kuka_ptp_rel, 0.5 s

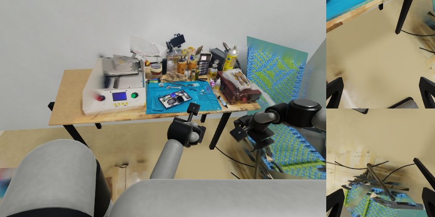R joints -7 86 -23 -134 -23 9 -69, 396 -280 131, -1 1 -100, 91 41 0, 89. L joints 21 0 -38 -127 -16 71 2, 462 -54 115, 61 -29 -74, -42 -91 0, 89. Torso joints 705. Base. Camera 62 61 652, 70 1 -71, 0 -100 0

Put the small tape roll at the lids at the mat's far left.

L: GRIP(88.9)
SET_base({forward 25.3, left -1.8, turn_left 0.71})
